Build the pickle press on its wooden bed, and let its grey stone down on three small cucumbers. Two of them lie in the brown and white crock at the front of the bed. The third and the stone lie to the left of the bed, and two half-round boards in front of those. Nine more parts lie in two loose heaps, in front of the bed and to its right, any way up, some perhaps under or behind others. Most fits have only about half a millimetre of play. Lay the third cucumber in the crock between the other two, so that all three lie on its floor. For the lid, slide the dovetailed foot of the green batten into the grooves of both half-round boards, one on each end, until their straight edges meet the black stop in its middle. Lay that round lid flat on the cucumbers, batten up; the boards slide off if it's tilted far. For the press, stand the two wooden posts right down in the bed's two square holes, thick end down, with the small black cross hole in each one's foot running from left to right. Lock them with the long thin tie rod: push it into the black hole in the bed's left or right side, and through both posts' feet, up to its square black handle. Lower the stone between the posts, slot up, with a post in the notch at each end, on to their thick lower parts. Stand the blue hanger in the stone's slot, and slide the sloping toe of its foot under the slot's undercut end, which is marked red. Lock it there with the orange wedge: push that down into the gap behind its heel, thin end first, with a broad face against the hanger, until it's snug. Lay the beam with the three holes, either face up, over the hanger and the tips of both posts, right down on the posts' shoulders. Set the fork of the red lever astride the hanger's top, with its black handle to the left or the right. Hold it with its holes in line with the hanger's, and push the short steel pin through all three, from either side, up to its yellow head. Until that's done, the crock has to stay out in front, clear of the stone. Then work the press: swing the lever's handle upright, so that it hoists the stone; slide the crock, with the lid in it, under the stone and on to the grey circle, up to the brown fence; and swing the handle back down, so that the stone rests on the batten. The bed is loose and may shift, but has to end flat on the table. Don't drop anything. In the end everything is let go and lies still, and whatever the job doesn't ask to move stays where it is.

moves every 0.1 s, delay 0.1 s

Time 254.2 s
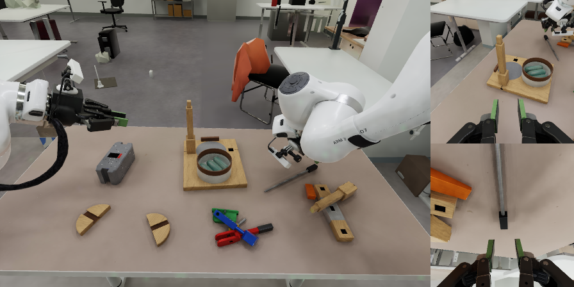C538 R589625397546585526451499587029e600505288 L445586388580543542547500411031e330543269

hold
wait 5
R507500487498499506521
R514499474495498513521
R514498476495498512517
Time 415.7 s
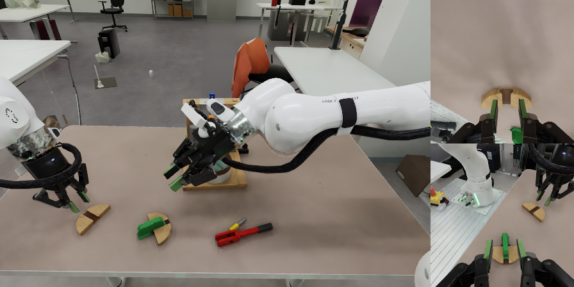C538 R478600344424550459453500588034e639555337 L417631351535592483542500591034e397504262

L492501502500503499500
L493500502500503499500
L496499501
hold
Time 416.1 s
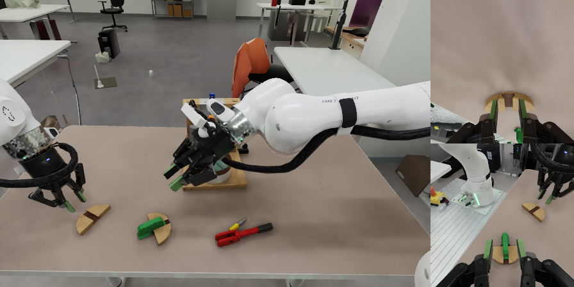C538 R478600344424550459453500588034e639555337 L414632351536591482546500589034e397504264

hold
hold
R501496503501501500500e501496498
R505485513503502500500e504486491
R511470525507504499500e507471481
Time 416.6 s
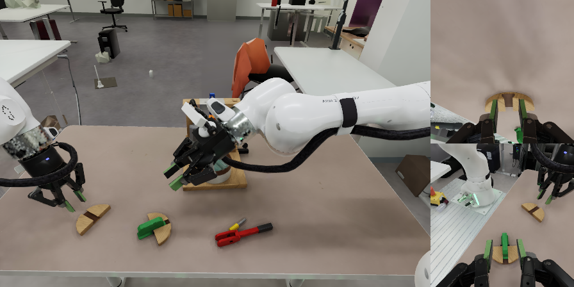C538 R479598346423550461454498589034e640551334 L414631351536591482546500589034e397504264

R517456531510505498500e508455470
R520447529511506497500e506446460
R519445523512506496500e501442452
R515447514513505494500e491441445
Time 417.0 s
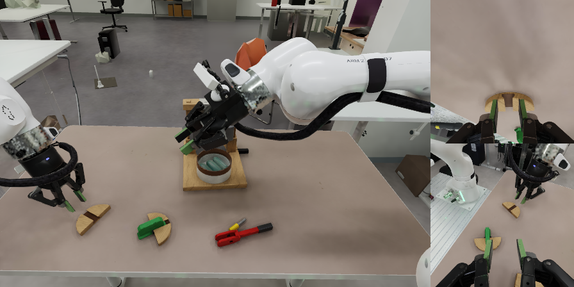C538 R486577359422558477462484591034e640534320 L414631351536591482546500589034e397504264

R507453502512504492500e479442440
R497466492511502490500e467446439
R487484483508500489500e455453441
R479504478505499488500e445463447
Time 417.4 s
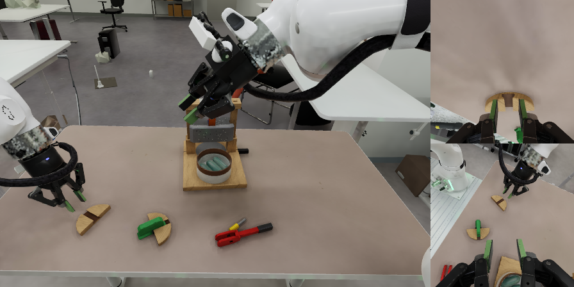C538 R486562357430571490462475589034e629513298 L414631351536591482546500589034e397504264

R473523475502499487500e438473455
R470539475499498487500e435483466
R471551475496497488500e435492478
R475557478493498489500e440500487
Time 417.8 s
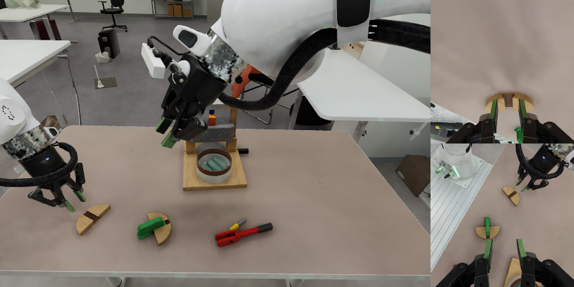C538 R474578346446583487455484588034e605505284 L414631351536591482546500589034e397504264

R479556480492498491500e448504495
R483548484493498493500e458507500
R488537488494499496500e470507503
R493521492496499498500e483504502
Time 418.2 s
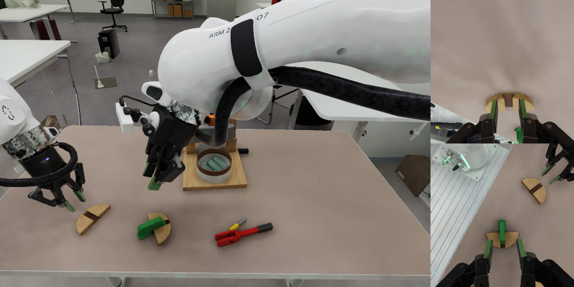C538 R468599339456587478452499588034e587506282 L414631351536591482546500589034e397504264

R496507496e493502501
R498500499
hold
hold
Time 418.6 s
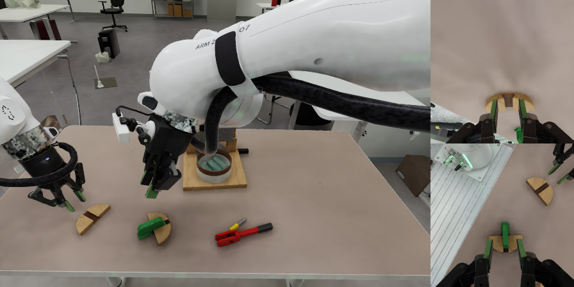C538 R467601338457587476452500588034e584507283 L414631351536591482546500589034e397504264

hold
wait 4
R499515501
R499528501
R499534501
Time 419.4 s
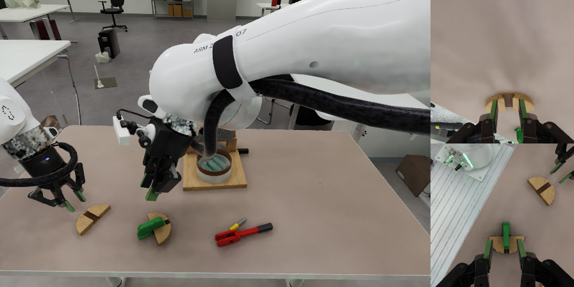C538 R467607338457587475452501588034e582507283 L414631351536591482546500589034e397504264

R499517500
R500510500
R501511501
R500516500
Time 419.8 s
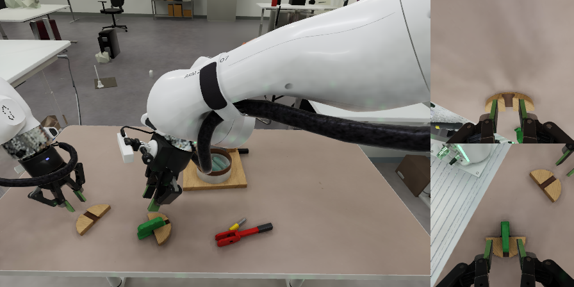C538 R467614338457587475452501588034e578508284 L414631351536591482546500589034e397504264

R498513500
R499508500
R501507501
R500507501
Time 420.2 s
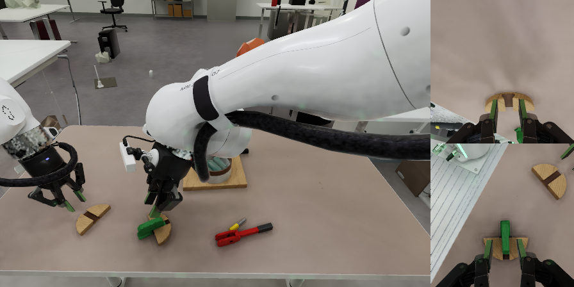C538 R467619338457587476452501588034e576510284 L414631351536591482546500589034e397504264

R499508500
R499508500
R500505500
hold
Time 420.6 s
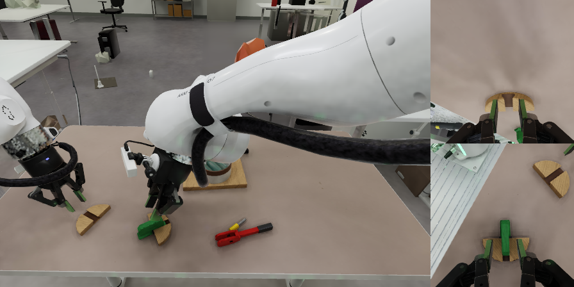C538 R467622338457587476452501588034e574510284 L414631351536591482546500589034e397504264

hold
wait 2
R498510499
R496519498
R494527498
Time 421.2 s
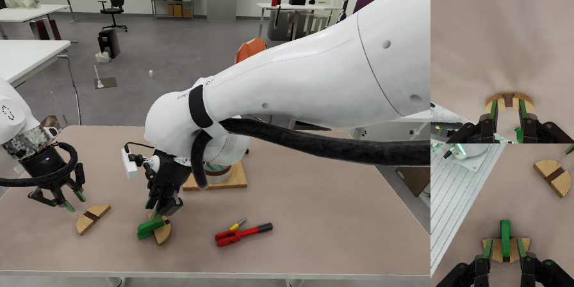C538 R467625337457587476452501588034e572511285 L414631351536591482546500589034e397504264

R493524498
R494516498
R496512499
R498506500
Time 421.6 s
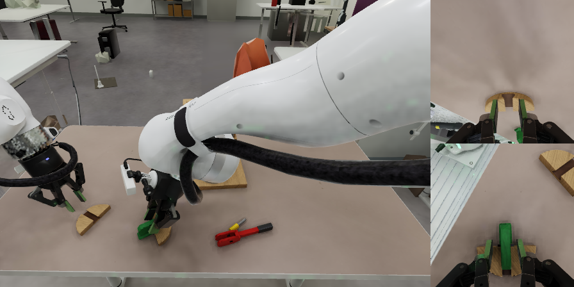C538 R465633336457587476452500588034e567514285 L414631351536591482546500589034e397504264

R499502501
R499499501500501500466
R499500500500500500466
R500500500500500500470
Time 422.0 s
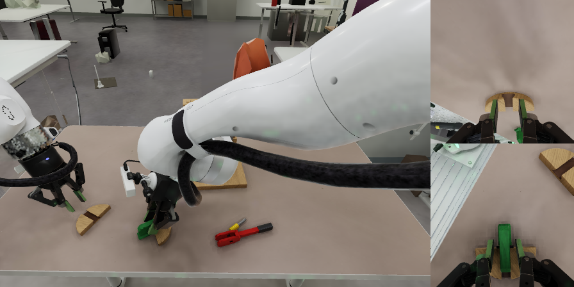C538 R464634337457587476452500588026e566514285 L414631351536591482546500589034e397504264

R500500500500500500479
R500500500500500500486
R500500500500500500486
R500500500500500500486
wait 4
R502500501
R503500502
R503492501
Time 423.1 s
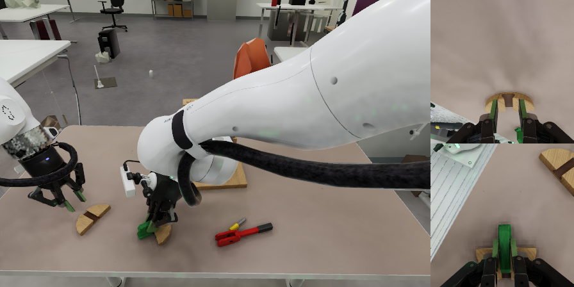C538 R464634337457587476452500588014e567514285 L414631351536591482546500589034e397504264

R502483500
R501474499
R501472498
R501485499
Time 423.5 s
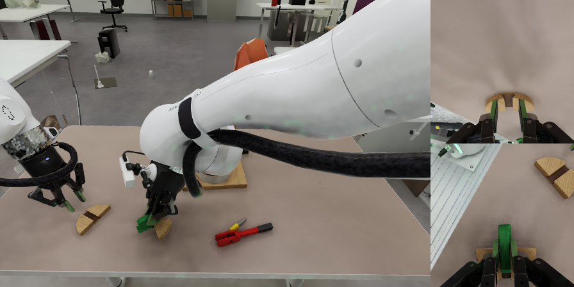C538 R465625337456587476452500588014e570512285 L414631351536591482546500589034e397504264

R501496499
R501503500
hold
hold
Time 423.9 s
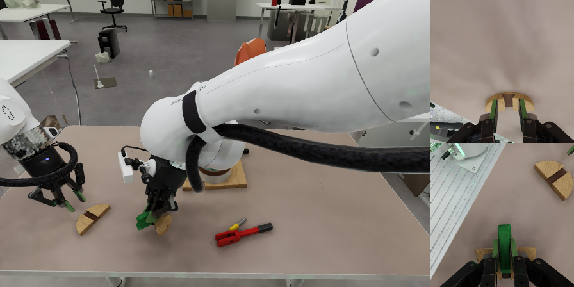C538 R465624337457587476452501588014e572511284 L414631351536591482546500589034e397504264

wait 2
R492501501500508500490
R483503501500516499490
R478506499500519499490
R479508500500519499490
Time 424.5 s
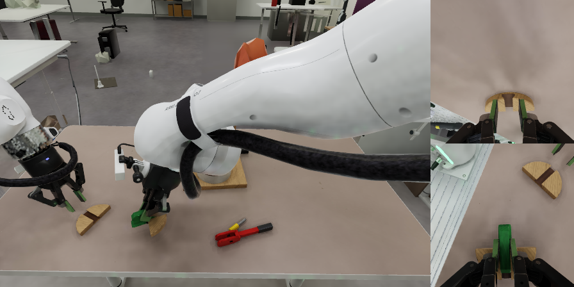C538 R461624337454587482466501594014e570512283 L414631351536591482546500589034e397504264

R481505503499518500490
R480504502499518499490
R479505501499518499490
R479506502500518499490
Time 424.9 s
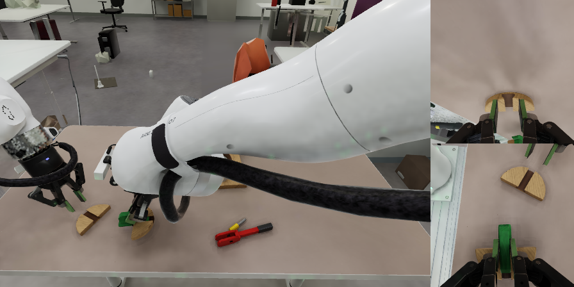C538 R451626338451587496497503600014e564514280 L414631351536591482546500589034e397504264

R481506502500518499490
R481505502500519499490
R482505501500517499490
R485504502500514499490
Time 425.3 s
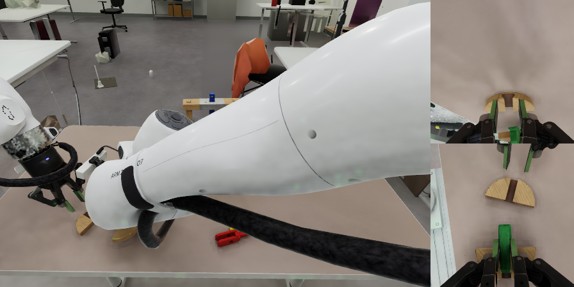C538 R444628338452588507521503598014e558518277 L414631351536591482546500589034e397504264

R488503503500511499490
R494501503500506499490
R495502501500505499490
R495502502499506499490
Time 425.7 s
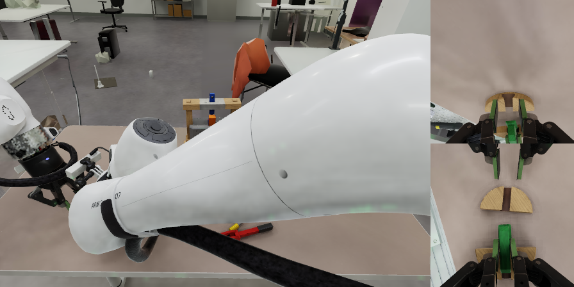C538 R440629339455588514535504594014e553521273 L414631351536591482546500589034e397504264

R492503501500507499490
R492504501500507499490
R493503501500507499490
R495501501500505500490
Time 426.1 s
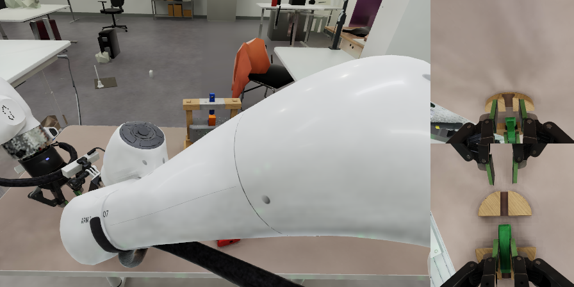C538 R437630339457588517543504590014e551523271 L414631351536591482546500589034e397504264

R498501501
hold
hold
hold
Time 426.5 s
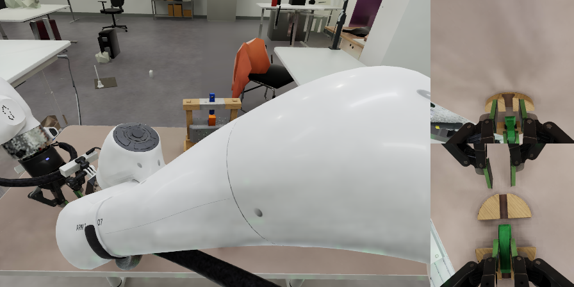C538 R436630340457588519546503589014e549524269 L414631351536591482546500589034e397504264

hold
R499501500501500499490 L500503500
R499499499502499499490 L500505500
R498502500 L501507500
R498505501 L501507500
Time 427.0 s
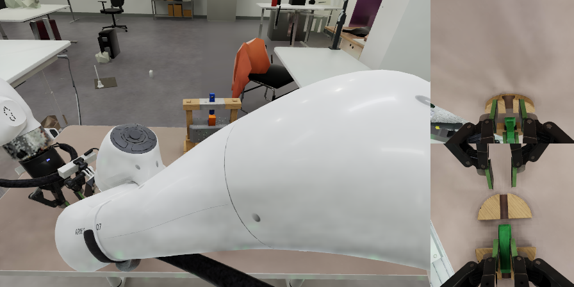C538 R436630339458588520545502589014e549525269 L414633351536591481546500589034e397504265

R499505502 L501504500
R497504500 L501505500
R498504500 L501506500
R498505502 L501506500
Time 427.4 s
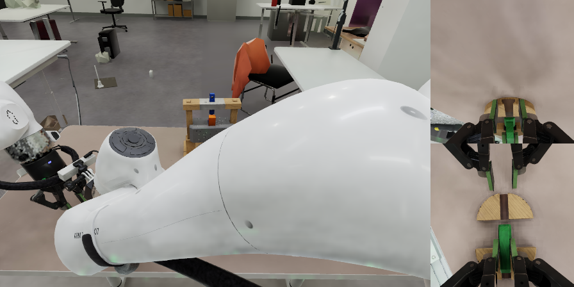C538 R435632339458589520545501589014e548526269 L414635351536591481546500589034e397504267

R496503503 L501506500
R493500502 L501506500
R494499502 L501506499
R495500503 L501504500
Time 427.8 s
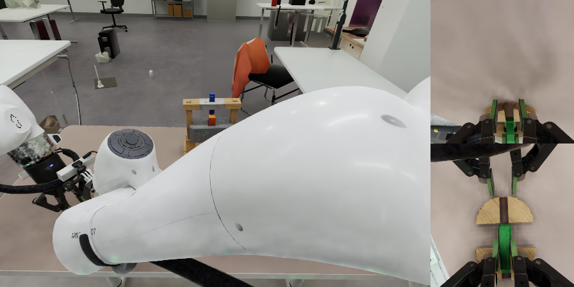C538 R433633341458588520545501589014e546527270 L414637351536591481546500589034e397504268

R494500503
R494500502
R494501502
R494500503
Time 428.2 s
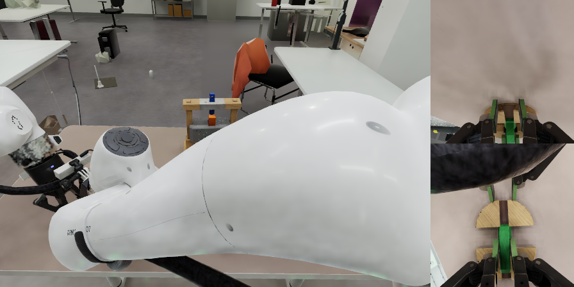C538 R432633342458588520545501589014e545528270 L415637351536591482546500589034e397504269

R494500502
R494500502
R494500502
R494500503
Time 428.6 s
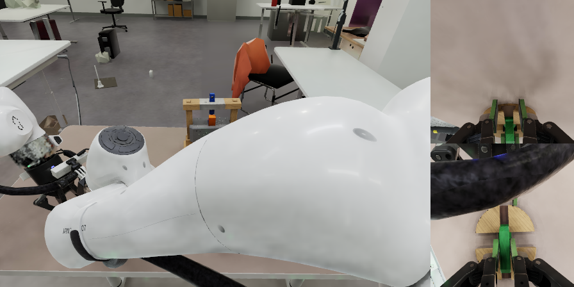C538 R429633343458588520545501589014e544530270 L415638351536591482546500589034e397504269

R494500503
R494500503
R495500502
R494500502
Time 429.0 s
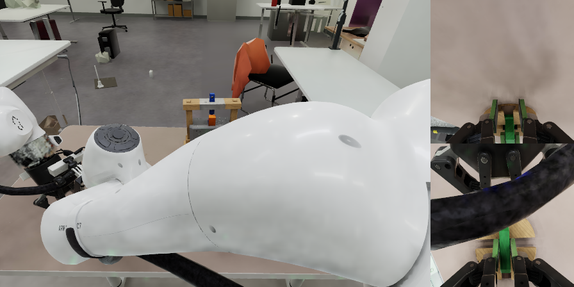C538 R427633344458588520545501589014e542532271 L415638351536591482546500589034e397504269

R493500503
R494500503
R495501503
R494500502
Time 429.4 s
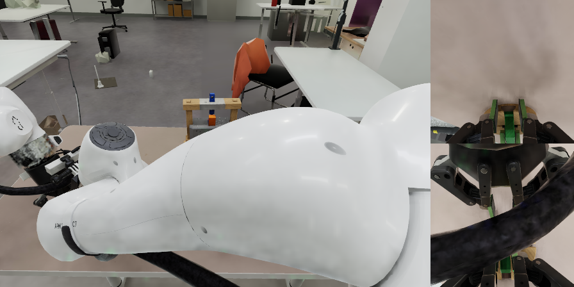C538 R425633345458588520545501589014e541533272 L415638351536591482546500589034e397504269

R494500502
R496499502
R497499501 L502499499
R497499501 L502499499
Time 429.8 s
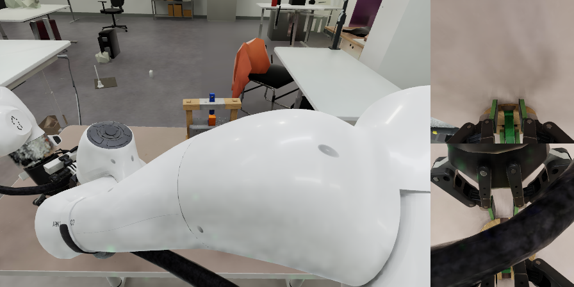C538 R424633345458589519545502589014e541534272 L414638351536592482546499589034e397504269

R497499501 L502499499
R497499501 L502499499
R497499501 L502499499
R497499501 L502499499
R497499501 L502499499
R497499501 L502499499
R497499501 L502499499
R497499501 L502499499
R497499501 L502499499
R497499501 L502499499
R497499501 L502499499
R497499501 L502499499
R497499501 L502499499
R497499501 L502499499
R497495501 L498496501
R497490501 L493493503
R499483500501500502490 L493479504
R502479499502500503490 L496468503501502500500
R507478499502500504490 L501469505506506501500
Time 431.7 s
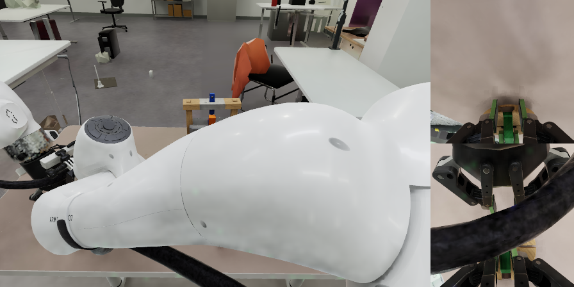C538 R423628346456588521545502589014e542532272 L413632353536591482546499589034e397504267

R510480499502500504490 L504480507511509501500
R522483501 L506491507512510501500
R532486502501501501490 L506493507511510500500
R532490502 L505493506509508500500
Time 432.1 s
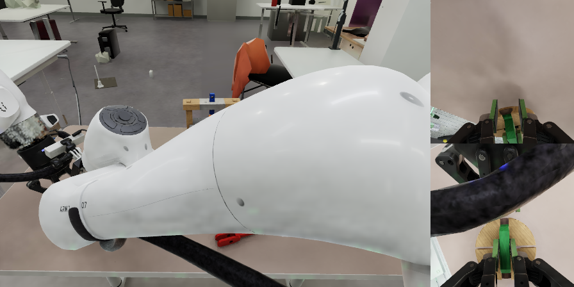C538 R429620346452585523546502589014e548525271 L415624355534594491558487580034e396505257

R531491501501501500490 L504493507508507500500
R532491501500502500490 L504493507509508500500
R536490502 L505492507510508500500
R536489502500501499490 L505493506510508500500
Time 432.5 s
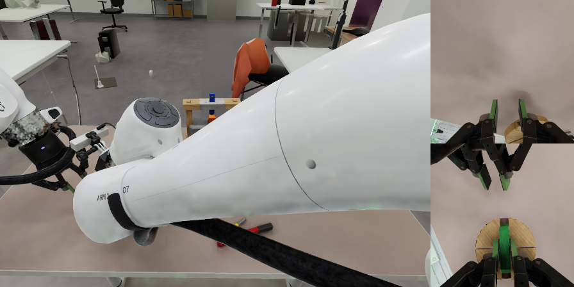C538 R444616347453585524548502588014e560517271 L418620359534594500569475568034e395506251

R536491504500502499490 L505493506510508500500
R535492504 L504493508510508500500
R521495501 L502496505506504500500
R521497505500501500490 L502496504505504500500
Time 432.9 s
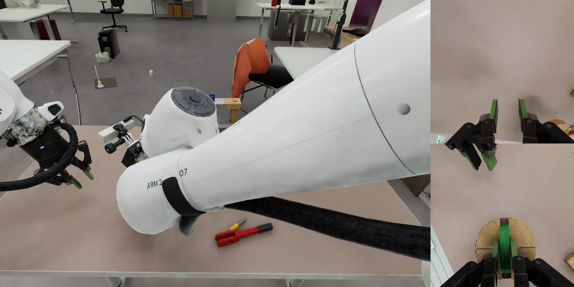C538 R458613349454585525550502587014e571510273 L420618361534594508575467557034e393507247

R525498510501502500490 L503494506508507501500
R535497512501502500490 L505491507510508500500
R524497507 L503496503506505500500
R521498507499501500490 L502496504506505500500
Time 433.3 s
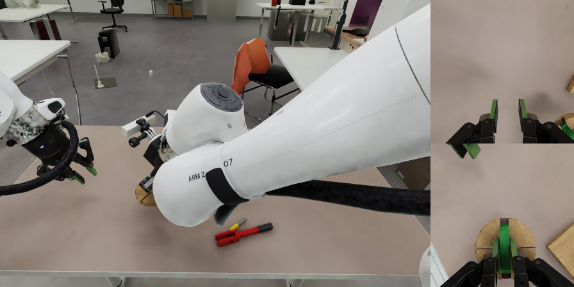C538 R467612353454585527552501585014e579507276 L422616363535593514580463547034e392508245

R525499512500503500490 L503494507508507501500
R534499514 L505492507509507500500
R524499508 L503495504506505500500
R520499511500501500490 L502495505506505500500
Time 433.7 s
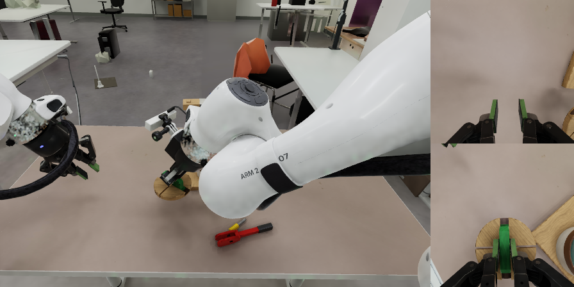C538 R478611358455585528554501584014e590505283 L424613365536591520584459535034e390509243

R521500515501503500490 L504493507509507500500
R529501518500503500490 L505492507510508499500
R530499520499502501490 L505493506510509500500
R526499520500502500490 L504492508510509500500
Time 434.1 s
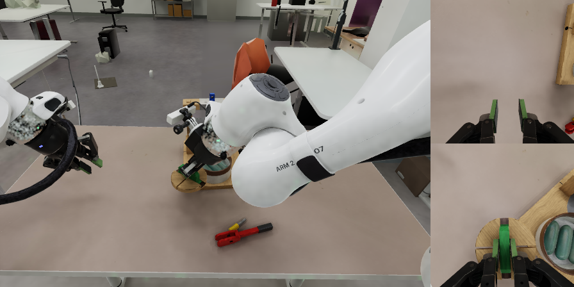C538 R489611365456585530558502582014e598505288 L426611367539588527587455519034e387510241

R523500519 L505491508509508500500
R519500522500502500490 L505492506510508500500e494502498
R517499528499502500490 L505492507511509500500
R513500528500502500490 L505493507510508499500
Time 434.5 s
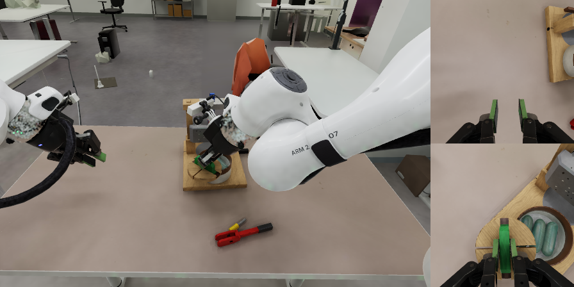C538 R500611377457585532561501579014e603506291 L429607371544583535589454498034e383511241

R510500528500502500490 L505493507509508500500
R510501530500502500490 L505491508510508500500
R510499530500502500490 L505491507509508500500
R504500515 L506491508511510500500
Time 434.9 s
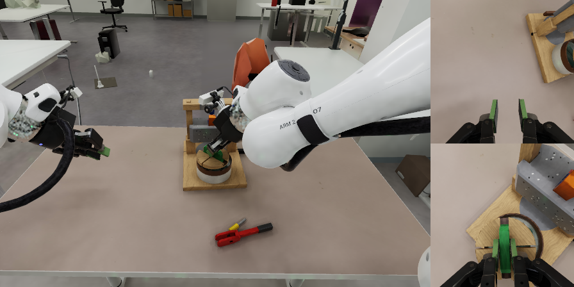C538 R505611389458584533564502577014e601506293 L431604373548578540587455481034e377512242

R500501503 L507489510514512500500
R498501498 L509487512515512499500
L508488511514512499500
L508488511514513500500
